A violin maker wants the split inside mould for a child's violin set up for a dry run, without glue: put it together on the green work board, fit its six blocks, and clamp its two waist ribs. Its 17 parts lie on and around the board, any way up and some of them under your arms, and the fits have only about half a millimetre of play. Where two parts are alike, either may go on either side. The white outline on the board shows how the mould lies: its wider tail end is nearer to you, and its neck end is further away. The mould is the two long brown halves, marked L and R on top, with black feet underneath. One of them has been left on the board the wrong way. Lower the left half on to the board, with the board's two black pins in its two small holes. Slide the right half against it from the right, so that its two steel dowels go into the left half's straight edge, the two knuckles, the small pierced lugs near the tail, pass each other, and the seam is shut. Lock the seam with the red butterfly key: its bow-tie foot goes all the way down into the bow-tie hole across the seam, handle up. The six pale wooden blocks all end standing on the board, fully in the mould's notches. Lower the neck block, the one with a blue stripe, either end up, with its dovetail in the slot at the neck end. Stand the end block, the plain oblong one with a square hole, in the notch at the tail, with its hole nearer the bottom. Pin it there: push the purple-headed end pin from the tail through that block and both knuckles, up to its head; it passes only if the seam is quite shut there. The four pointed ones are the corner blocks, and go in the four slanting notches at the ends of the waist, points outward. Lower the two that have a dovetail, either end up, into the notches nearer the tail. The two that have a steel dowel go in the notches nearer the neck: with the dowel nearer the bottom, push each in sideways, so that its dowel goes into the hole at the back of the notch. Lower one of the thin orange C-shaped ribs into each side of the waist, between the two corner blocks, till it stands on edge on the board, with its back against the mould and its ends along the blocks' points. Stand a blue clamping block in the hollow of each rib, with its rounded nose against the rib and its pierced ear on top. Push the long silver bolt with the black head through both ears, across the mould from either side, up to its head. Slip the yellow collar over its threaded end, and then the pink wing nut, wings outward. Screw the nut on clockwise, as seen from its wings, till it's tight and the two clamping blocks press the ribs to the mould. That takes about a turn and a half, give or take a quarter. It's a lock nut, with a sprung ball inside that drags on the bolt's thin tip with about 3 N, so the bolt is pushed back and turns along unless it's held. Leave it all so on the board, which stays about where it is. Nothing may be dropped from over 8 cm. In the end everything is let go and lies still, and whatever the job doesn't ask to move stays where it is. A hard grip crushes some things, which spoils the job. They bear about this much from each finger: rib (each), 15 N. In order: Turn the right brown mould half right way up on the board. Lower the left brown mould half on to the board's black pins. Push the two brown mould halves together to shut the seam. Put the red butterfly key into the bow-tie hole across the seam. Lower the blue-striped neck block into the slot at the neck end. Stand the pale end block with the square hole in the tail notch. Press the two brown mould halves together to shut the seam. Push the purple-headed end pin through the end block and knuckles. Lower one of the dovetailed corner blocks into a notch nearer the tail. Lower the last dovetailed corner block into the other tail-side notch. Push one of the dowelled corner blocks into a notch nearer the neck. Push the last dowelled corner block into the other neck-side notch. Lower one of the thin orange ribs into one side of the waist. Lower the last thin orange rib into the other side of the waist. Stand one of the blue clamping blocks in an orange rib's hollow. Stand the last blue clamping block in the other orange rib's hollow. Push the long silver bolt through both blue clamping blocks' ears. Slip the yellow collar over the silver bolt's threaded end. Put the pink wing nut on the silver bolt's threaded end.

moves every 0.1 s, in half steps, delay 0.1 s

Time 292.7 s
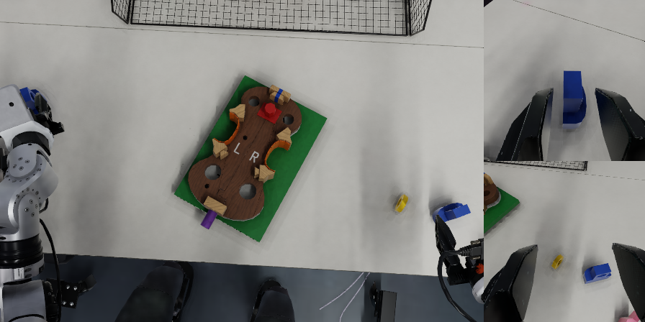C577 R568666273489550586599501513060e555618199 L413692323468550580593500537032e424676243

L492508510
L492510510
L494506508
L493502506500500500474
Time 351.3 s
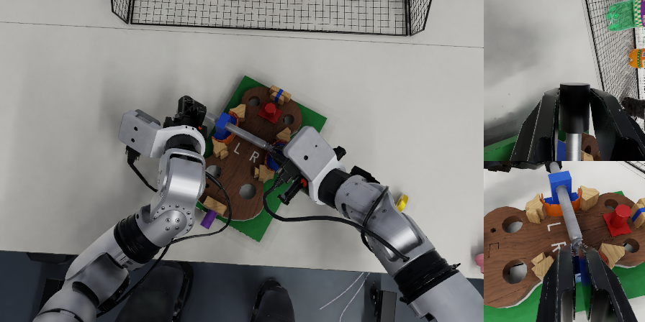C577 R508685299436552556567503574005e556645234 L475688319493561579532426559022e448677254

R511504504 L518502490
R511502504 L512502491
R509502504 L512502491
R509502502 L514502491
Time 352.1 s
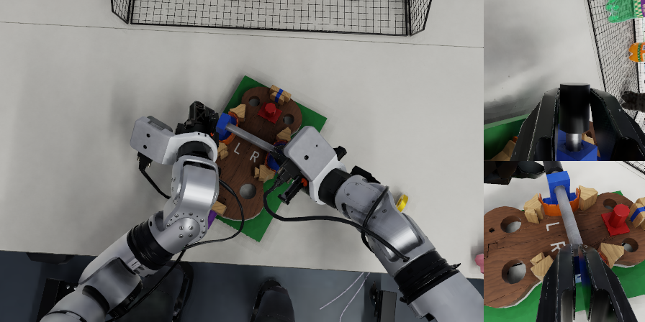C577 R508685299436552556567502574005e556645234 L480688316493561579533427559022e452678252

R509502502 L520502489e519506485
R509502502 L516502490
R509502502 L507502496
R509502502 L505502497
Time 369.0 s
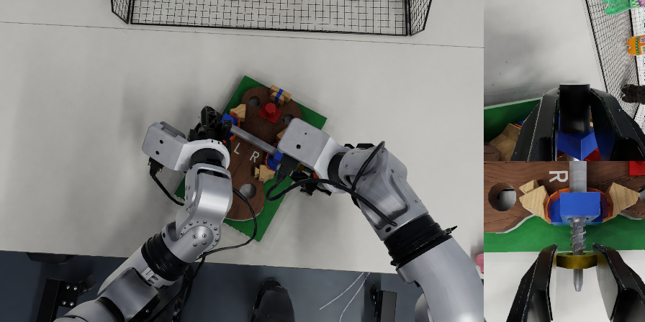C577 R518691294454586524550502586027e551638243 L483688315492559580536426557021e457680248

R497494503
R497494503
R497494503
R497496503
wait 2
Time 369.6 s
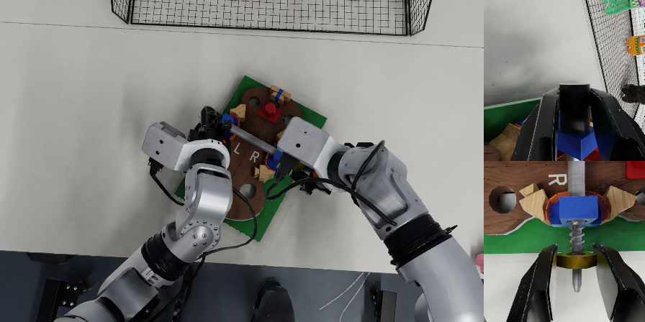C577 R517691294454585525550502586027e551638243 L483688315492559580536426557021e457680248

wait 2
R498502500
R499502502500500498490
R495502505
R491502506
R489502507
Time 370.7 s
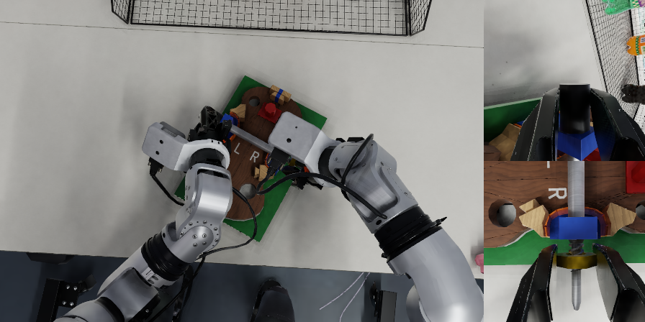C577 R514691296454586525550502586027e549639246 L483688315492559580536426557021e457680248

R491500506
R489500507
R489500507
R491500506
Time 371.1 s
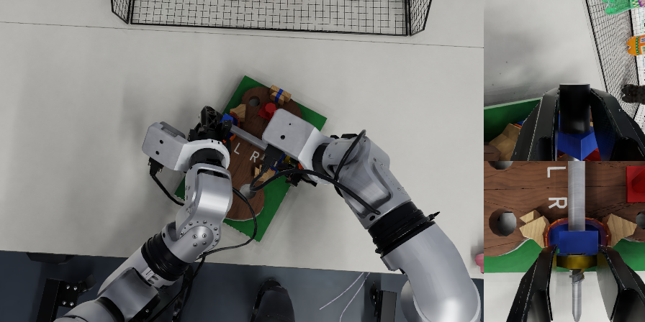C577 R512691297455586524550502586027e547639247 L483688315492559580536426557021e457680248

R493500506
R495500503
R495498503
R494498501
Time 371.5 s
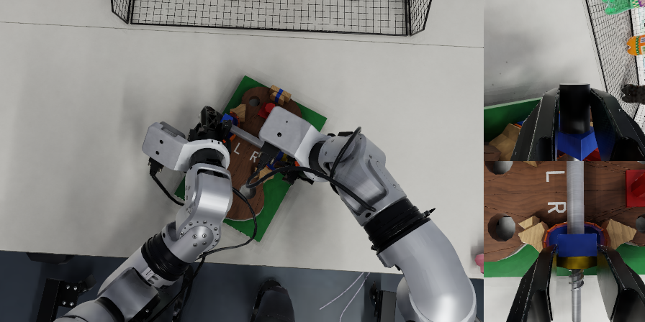C577 R512691298455586524551502586027e547639248 L483688315492559580536426557021e457680248

R494498501
R494498501
R494498501
R494498501
R494498501
R496498501
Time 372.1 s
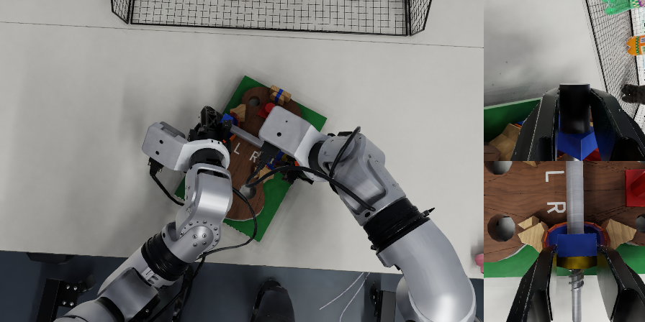C577 R512691298455586524551502586027e547639248 L483688315492559580536426557021e457680248

R496498501
R496498501
R496496501502498500490
R494496501
R494496501
R494498501
R494498501
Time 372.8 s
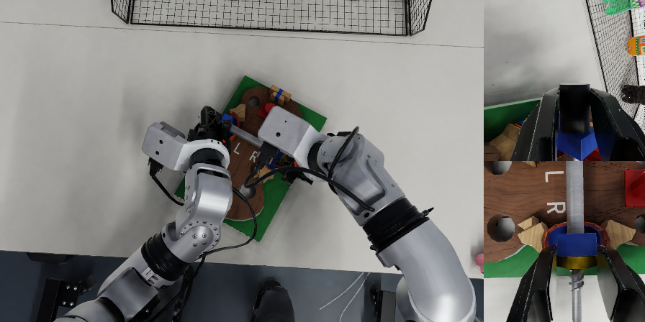C577 R512691298456586525551502586027e546639248 L483688315492559580535426557021e457680248

R494496501
R496498501
R496498501
R496496501
R496498501
R496498501
R496498501
R496500501
R497500503500500500514
R499500502500500500509
R502502500500502498505
R516506496497506497500
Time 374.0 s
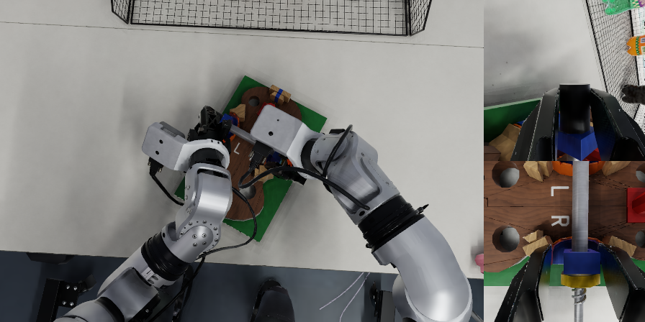C577 R509690299454585525549500587036e546639248 L483688315492559580536426557021e457680248

R514506497497506497500
R507506496
R511488493
R514470491
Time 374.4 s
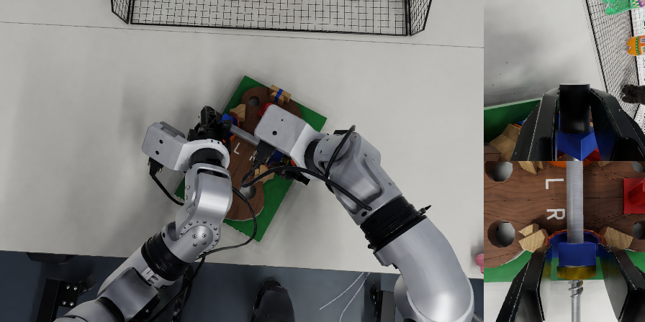C577 R511690298456586526551501586036e547637247 L483688315492559580536426557021e457680248

R527458483499494496500
R532452480501486494500
R549468472503474487500
R560486468506466480500
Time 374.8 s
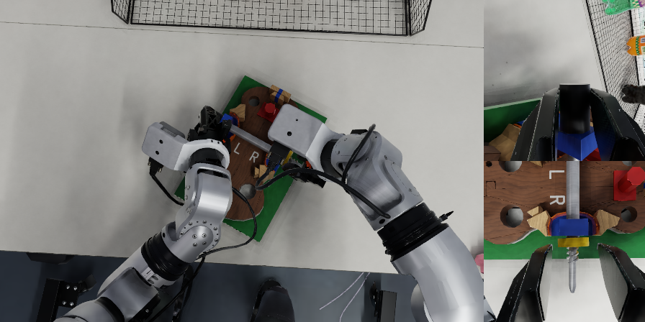C577 R517682295457587523547500588036e550633244 L483688315492559580536426557021e457680248

R567498462507458476500
R567500462508456473500
R569504463508456473500
R569506463506456474500
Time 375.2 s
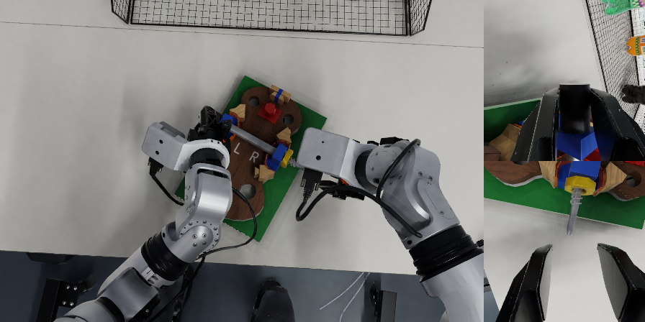C577 R529681289464591518525491596036e554630237 L483688315492559580536426557021e457680248

R571510461504456474500
R575512460504458474500
R575512462506458474500
R575512462504458474500
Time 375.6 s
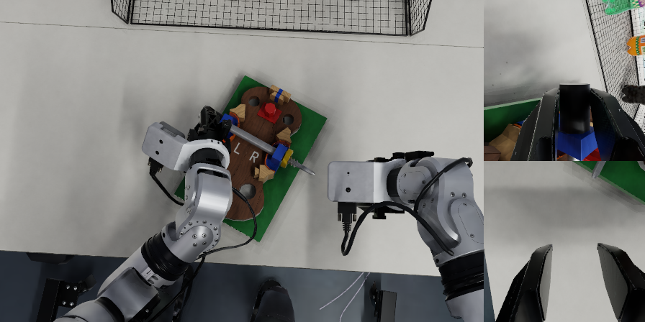C577 R541682283472595514499485599036e557629231 L483688315492559580536426557021e457680248

R575512460504456474500
R577514460504458474500
R576516458504458474500
R574516458504458474500
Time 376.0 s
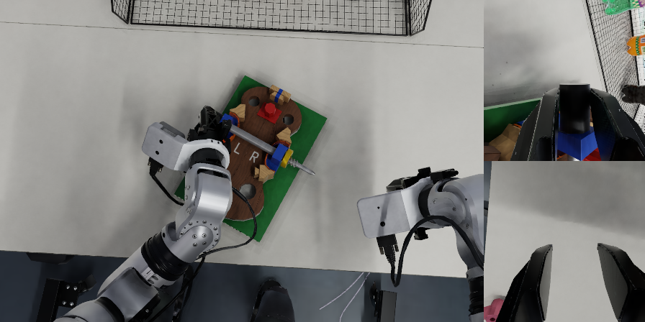C577 R552683278481597513475482595036e559629227 L483688315492559580536426557021e457680248

R576516458502458475500
R576518456502460475500
R578520455502460475500
R579520453502460475500
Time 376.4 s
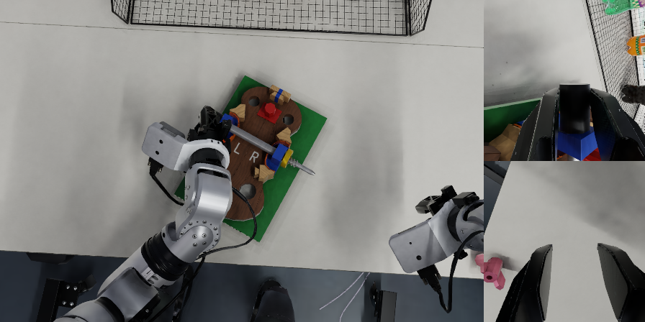C577 R564685272492599515450483585036e560629224 L483688315492559580536426557021e457680248

R578520455500460475500
R579520453500460475500
R555514463498474482500
R551514463496478482500
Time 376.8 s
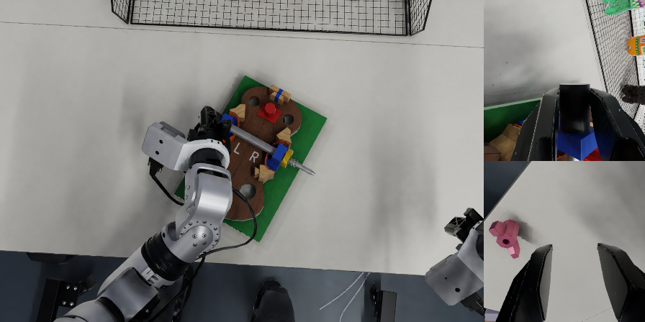C577 R577688266503598518428489568036e560630222 L483688315492559580536426557021e457680248

R548514468499480486500
R551518463498478484500
R540512470497486486500
R533512474497488488500
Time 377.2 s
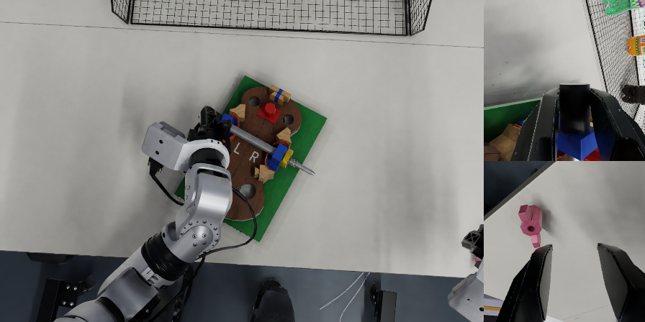C577 R582689263506598520420492560036e560630221 L483688315492559580536426557021e457680248

R528512479498490490500
R529512477498490490500
R528512477496492493500
R526512478496494493500
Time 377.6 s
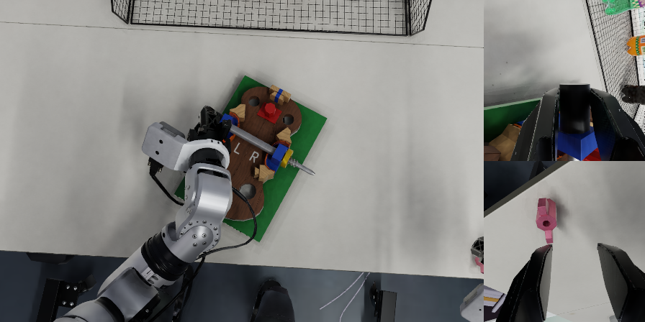C577 R586690262509597523415495553036e560629220 L483688315492559580536426557021e457680248

R525512476496494493500
R525512476496494493500
R523512476494494493500
R518510479494498493500
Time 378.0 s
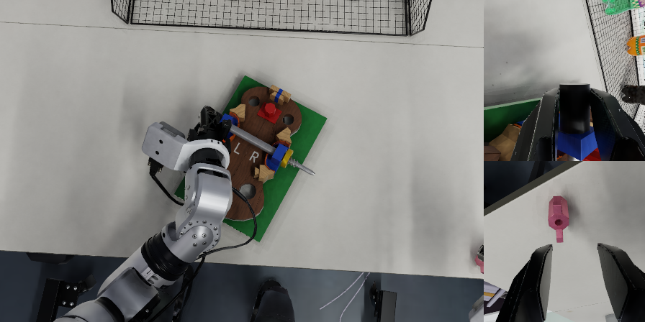C577 R588691261510596525413496549036e561630219 L483688315492559580536426557021e457680248

R514508480493500496500
R510508483495502497500
R509508484493502497500
R507508486
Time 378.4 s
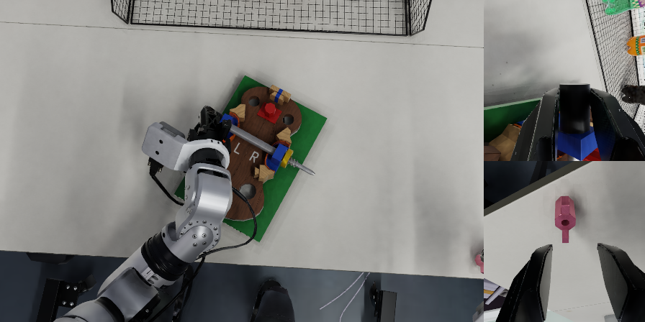C577 R589691260511596524412498548036e561630219 L483688315492559580536426557021e457680248

R507508484496502499500
R505506486
R504504491
R503500497
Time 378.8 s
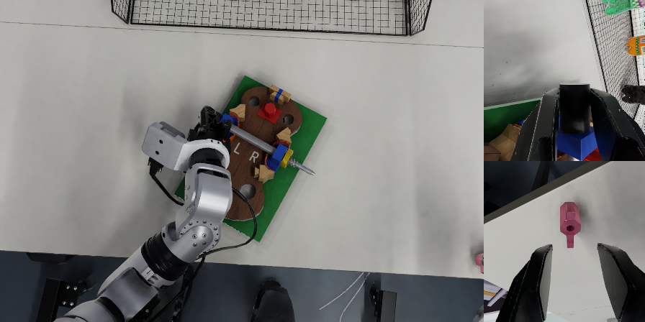C577 R590692259511597523413499549036e561630219 L483688315492559580536426557021e457680248

hold
hold
hold
hold
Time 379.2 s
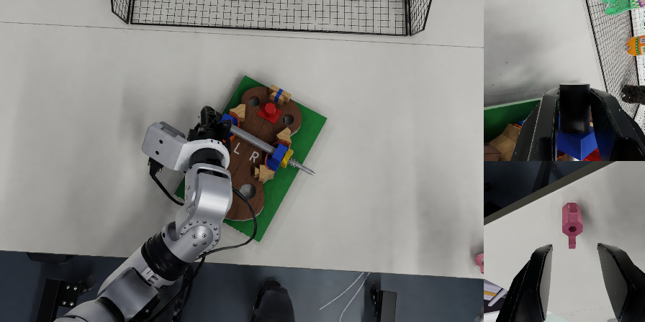C577 R590692258512597522413499549036e561630219 L483688315492559580536426557021e457680248

R502516501
R503530503
R503540505
R502536510
R502526510
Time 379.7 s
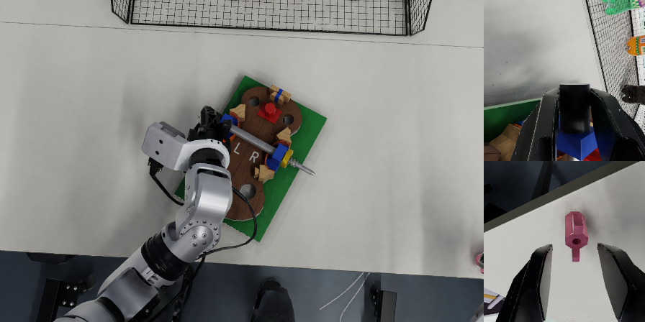C577 R591698258512597522413500549036e561632220 L483688315492559580536426557021e457680248

R502522508
R501518504
R501518504
R501516504
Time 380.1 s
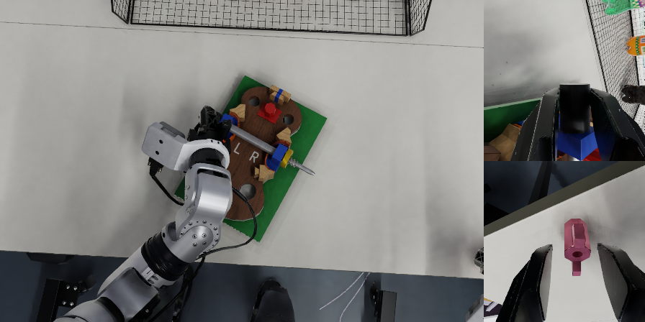C577 R591701259512597522413500549036e561635222 L483688315492559580536426557021e457680248

R501516504
R501516504
R500514502
R500508500500502498473
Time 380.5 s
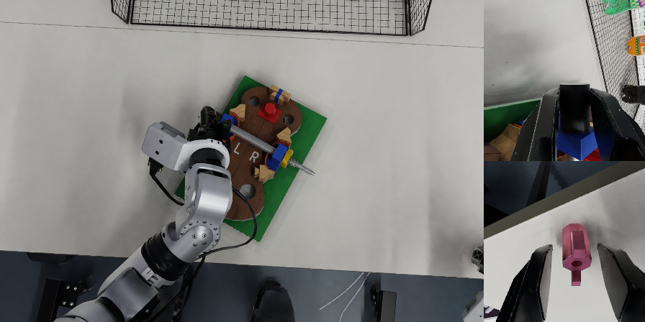C577 R591704260511597523413499549036e560636223 L483688315492559580536426557021e457680248

R502502500500502498473
R498502500500500500484
R497500503500500502490
R497500503500500502490
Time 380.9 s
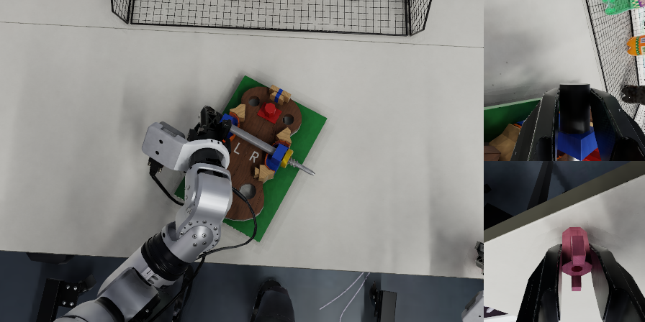C577 R592704260513597522413500549020e560637223 L483688315492559580536426557021e457680248

R498500500500500502490
hold
hold
hold
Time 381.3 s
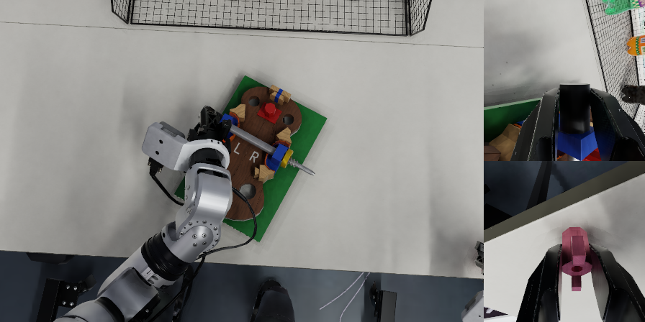C577 R591704260512597522413500549020e560637223 L483688315492559580536426557021e457680248

hold
R499484502
R499468502
R489458505503500505490
R481458505505500511490
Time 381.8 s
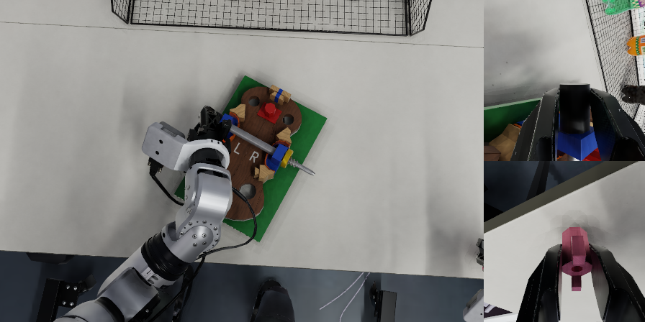C577 R591701261511597523413498549020e560635223 L483688315492559580536426557021e457680248

R460468515512500524490
R446476525520500532490
R439482531523500538490
R436482533526500539490
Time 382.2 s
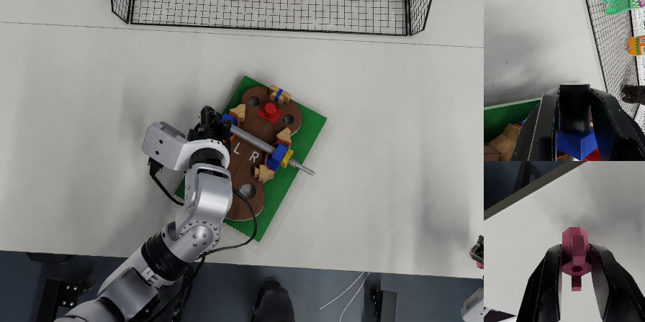C577 R585696263498596529414484549020e561633221 L483688315492559580536426557021e457680248

R436484533524500542490
R434482534524502542490
R436482533524502540490
R434482534526502541490
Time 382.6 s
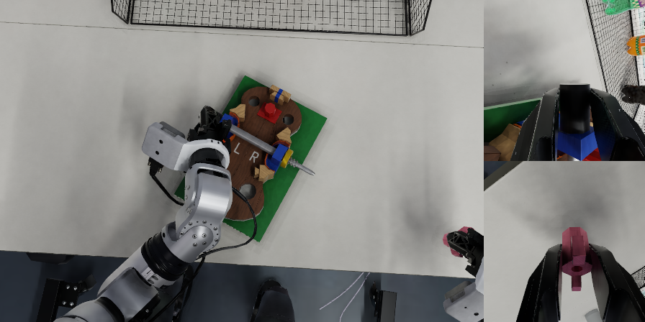C577 R573693268475587542422456545020e561633221 L483688315492559580536426557021e457680248

R434480536526500541490
R435478538528500541490
R435476538528500541490
R435476538528500541490
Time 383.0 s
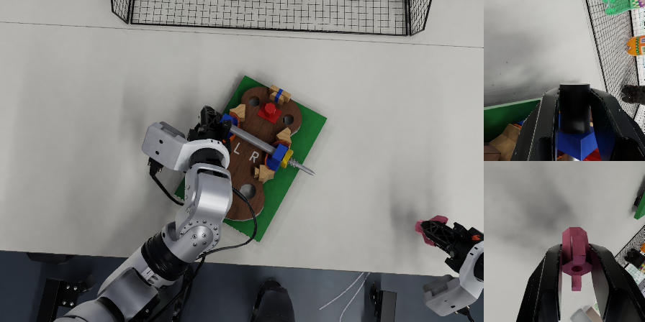C577 R562691272456573552436434538020e561635220 L483688315492559580536426557021e457680248

R433476540528500541490
R435476538526502541490
R435474538526502543490
R437472537528502543490
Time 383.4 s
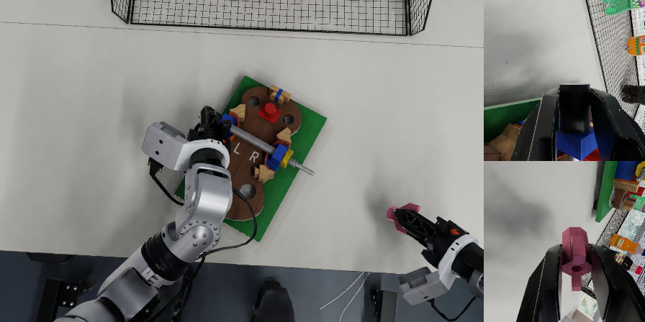C577 R551689277441553561454416529020e561639221 L483688315492559580536426557021e457680248

R437472537528502541490
R439470537528502541490
R439468537528502543490
R441470536528502541490
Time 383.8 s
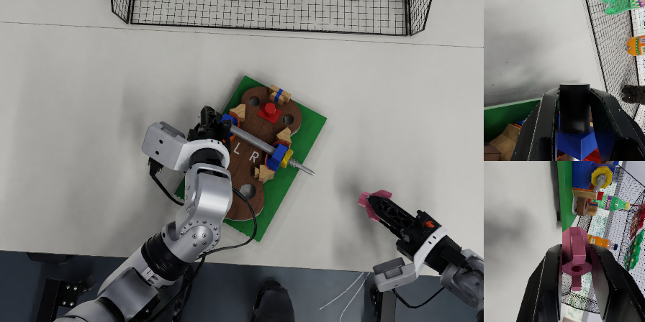C577 R542687282432533566473406519020e560643222 L483688315492559580536426557021e457680248

R463476525519504528490
R468480522518504527490
R470484521518504527490
R466486522518502527490
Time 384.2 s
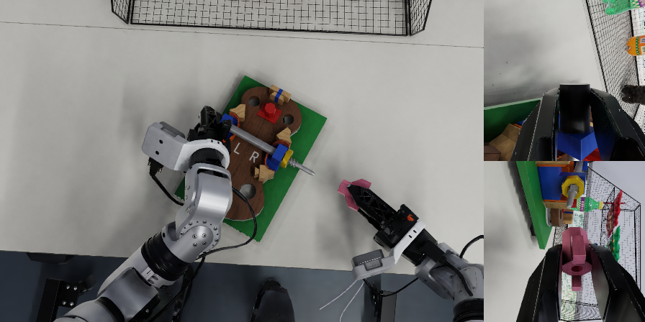C577 R533685286428511569492401508020e559648224 L483688315492559580536426557021e457680248

R482494519512504518490
R489502513509504510490
R492506510505502505490
R494506508
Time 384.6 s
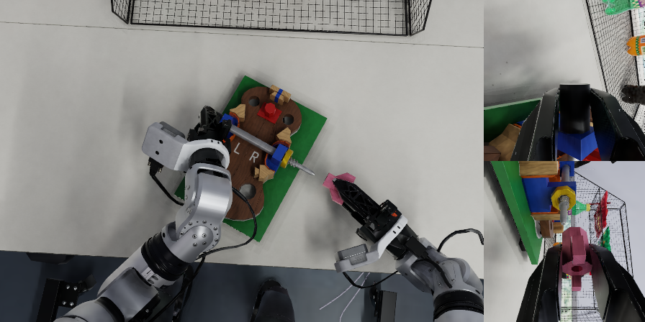C577 R530686288429502570500400503020e557653226 L483688315492559580536426557021e457680248

R493510506503500503490
R491508506
R491510506
R495504505
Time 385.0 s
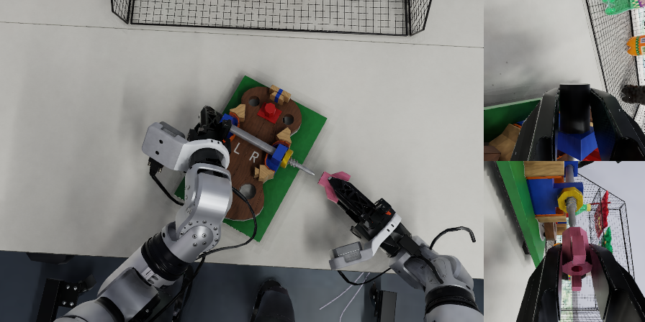C577 R529688289428501570501400503020e555655228 L483688315492559580536426557021e457680248

hold
R500496502
R498494500
R496494501
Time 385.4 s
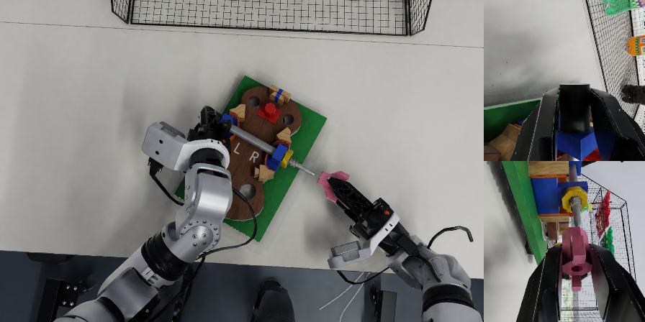C577 R529689289429502570500400503020e555656228 L483688315492559580536426557021e457680248

R499494502
R500496502
hold
R500496502
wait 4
R498498500
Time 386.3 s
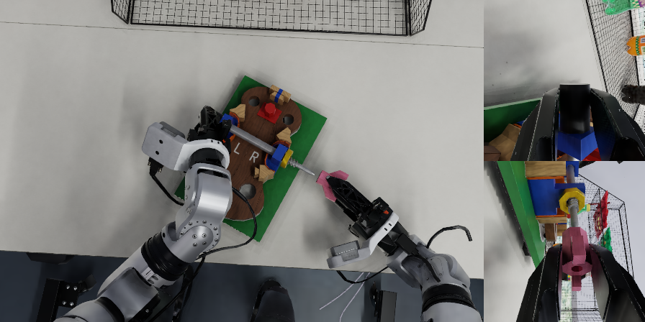C577 R528688289429500570501400502020e555655228 L483688315492559580536426557021e457680248

R496498499
R492500502
R489502505
R485502508
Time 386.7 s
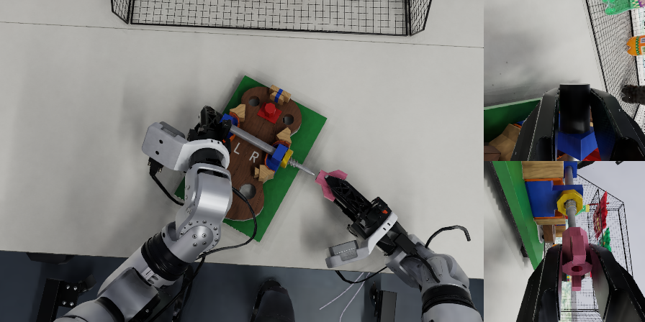C577 R528688289429501570501400502020e555655228 L483688315492559580536426557021e457680248

R481502508
R481502508
R481502508
R483500508
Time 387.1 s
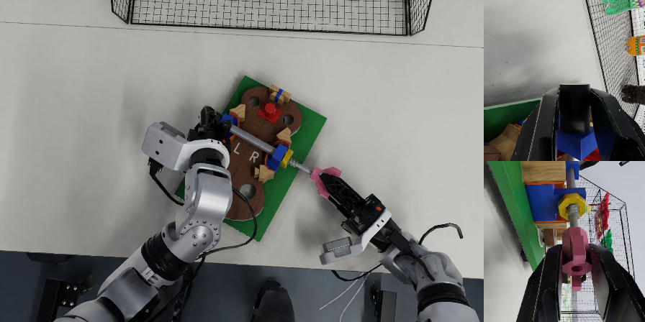C577 R525688291429501570501400502020e555656228 L483688315492559580536426557021e457680248

R483498508
R481498508
R483498508
R481498508
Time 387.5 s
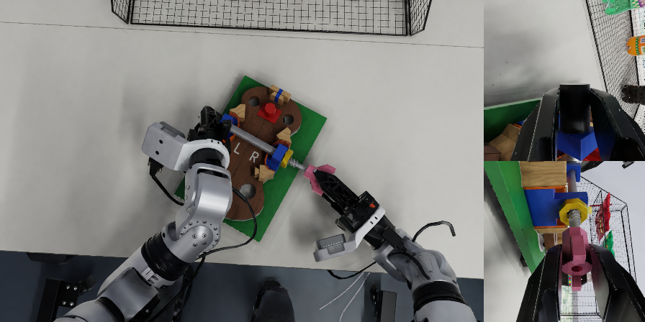C577 R523688292429501570501400502020e555656228 L483688315492559580536426557021e457680248

R482498510
R484498510
R484496510
R481498508
